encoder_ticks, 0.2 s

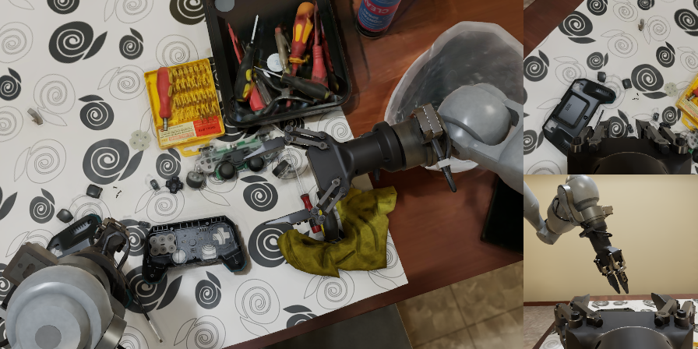R joints -35 34 -32 85 58 28 -60, 372 -31 156, 0 100 0, 100 0 0, 89. L joints 39 -38 12 -127 -125 1 -87, 387 182 107, 38 -1 -92, 56 -79 24, 37. Camera 231 11 999, 19 -6 -98, -33 -95 0
1648,2433,1686,3018,2708,2372,1368,89,2490,1616,2186,603,623,2057,1053,37

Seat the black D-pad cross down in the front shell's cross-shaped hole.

1648,2433,1686,3018,2708,2372,1368,89,2296,1598,2364,687,520,1925,1053,36
